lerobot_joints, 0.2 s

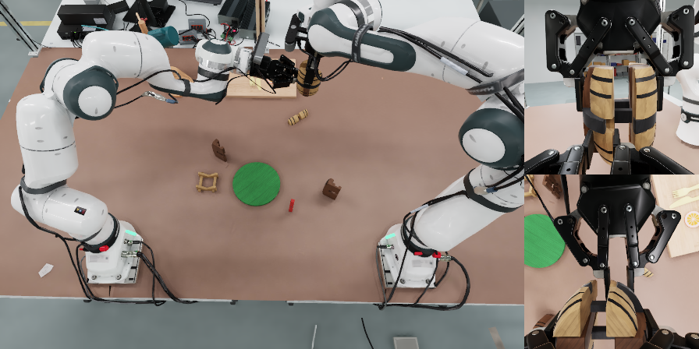R joints 40 0 -3 -106 2 110 -39, 451 -161 369, 3 7 -100, 97 -24 1, 83. L joints -18 35 -31 -92 -87 130 125, 474 -140 342, -20 -97 -14, -98 21 0, 24. Camera -281 -27 1123, 44 2 -90, 2 -100 -1
{"right_j1.pos": 40.5, "right_j2.pos": -0.2, "right_j3.pos": -2.9, "right_j4.pos": -106.0, "right_j5.pos": 2.2, "right_j6.pos": 110.0, "right_j7.pos": -38.9, "right_grip.pos": 93, "left_j1.pos": -18.4, "left_j2.pos": 35.5, "left_j3.pos": -30.5, "left_j4.pos": -91.9, "left_j5.pos": -86.8, "left_j6.pos": 130.2, "left_j7.pos": 124.7, "left_grip.pos": 27}

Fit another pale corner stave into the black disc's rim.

{"right_j1.pos": 40.5, "right_j2.pos": -0.1, "right_j3.pos": -2.8, "right_j4.pos": -105.9, "right_j5.pos": 2.3, "right_j6.pos": 109.9, "right_j7.pos": -38.8, "right_grip.pos": 49, "left_j1.pos": -18.9, "left_j2.pos": 36.9, "left_j3.pos": -29.9, "left_j4.pos": -89.5, "left_j5.pos": -84.8, "left_j6.pos": 129.9, "left_j7.pos": 122.4, "left_grip.pos": 0}
